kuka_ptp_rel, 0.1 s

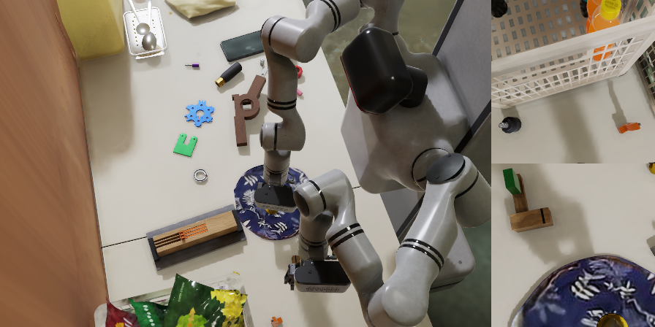R joints -62 -103 -15 -77 -47 -33 185, 250 1 66, 0 1 -100, 93 -36 0, 20. L joints -57 -58 121 118 89 105 31, 243 272 231, 1 20 -98, 97 -25 -5, 64. Camera 436 542 1385, -9 -44 -89, -98 21 0

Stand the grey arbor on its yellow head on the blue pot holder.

R: PTP_REL {A1 -0.22, A2 -0.42, A3 -0.09, A4 0.47, A5 -0.06, A6 0.06, A7 0.00}
R: GRIP(0.0)
